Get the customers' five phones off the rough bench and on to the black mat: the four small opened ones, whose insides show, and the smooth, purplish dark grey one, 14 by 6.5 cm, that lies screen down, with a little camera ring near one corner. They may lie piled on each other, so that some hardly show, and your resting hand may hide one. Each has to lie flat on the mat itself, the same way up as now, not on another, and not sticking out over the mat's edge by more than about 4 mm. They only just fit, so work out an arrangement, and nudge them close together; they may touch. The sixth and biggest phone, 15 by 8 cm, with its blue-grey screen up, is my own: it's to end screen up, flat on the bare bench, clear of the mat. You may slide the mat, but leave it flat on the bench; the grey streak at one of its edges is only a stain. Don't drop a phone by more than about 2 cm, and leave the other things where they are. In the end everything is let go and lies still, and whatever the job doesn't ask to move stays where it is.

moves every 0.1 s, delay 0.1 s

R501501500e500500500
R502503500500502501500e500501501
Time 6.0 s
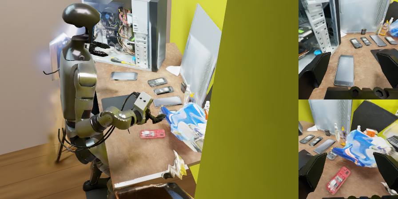C539 R509684459569528567568504427082e440691439 L448688580597525497498497400082e396698545

R504508501501504502500e499502503
R506512502501507504500e498504505
R507516504501509506500e498504506
R508520505501510507500e498505507
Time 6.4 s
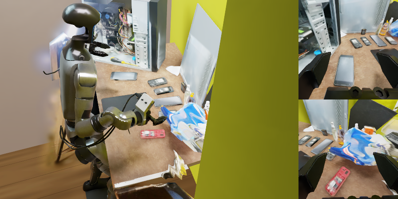C539 R511689459574531560560508421082e439692441 L448688580597525497498497400082e396698545

R507523506501511508500e497506509
R506526507501512508500e497507510
R505527509500513509500e496507511
R503528510499513509500e497507512
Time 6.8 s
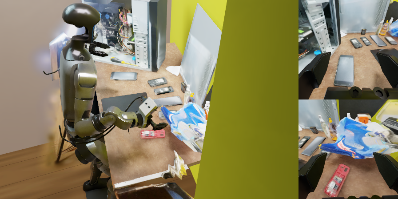C539 R513698459579538548547513413082e438694444 L448688580597525497498497400082e396698545

R499529512498513510500e496507513
R497529513497512511500e496507514
R494528514496511511500e497506513
R492527514496511510500e496506514
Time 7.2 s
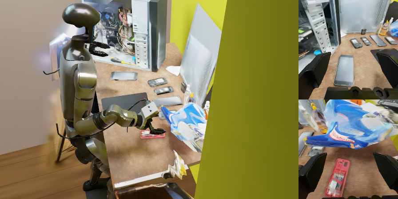C539 R513709462580551531528514405082e436696449 L448688580597525497498497400082e396698545

R489524515495510509500e495506515
R487521515494509509500e496505514
R486518514494507508500e496504513
R486515514494506508500e497504513
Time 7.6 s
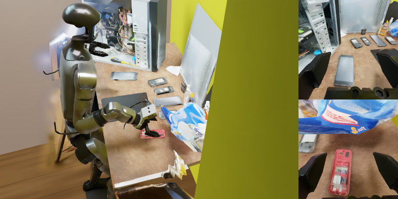C539 R509717465577562516514509401082e435698453 L448688580597525497498497400082e396698545

R487511513494505506500e497503512
R488508512494504505500e498503511
R489505513496502504500e498502510
R490503511496502503500e498502508
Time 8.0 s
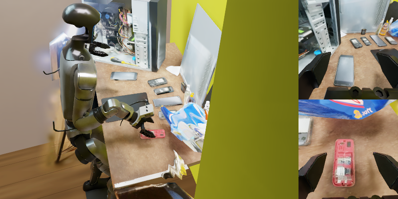C539 R504721467573568505505501400082e434699457 L448688580597525497498497400082e396698545

R493501510497501502500e499501506
R496500509e500501504
R497499509e500501503
R499498508
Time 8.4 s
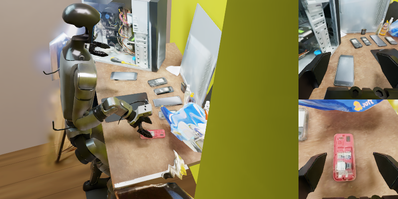C539 R503722467571570500503497400082e434699458 L448688580597525497498497400082e396698545

R499498506
R500499507
R500498507
R500499505
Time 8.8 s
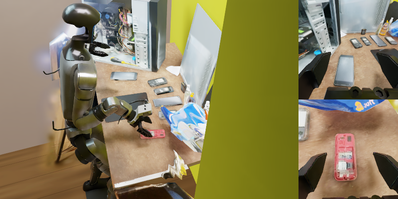C539 R503722468571570501503498400082e433699459 L448688580597525497498497400082e396698545

R500499503
R500499503
hold
hold
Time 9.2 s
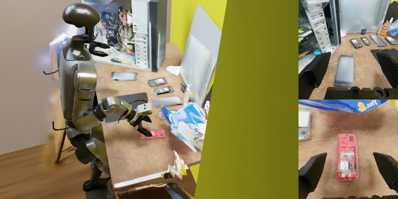C539 R503721469572570502504498400082e433699459 L448688580597525497498497400082e396698545

hold
hold
R500510502501499500485
R500520504501499501485
R500525502500499501491
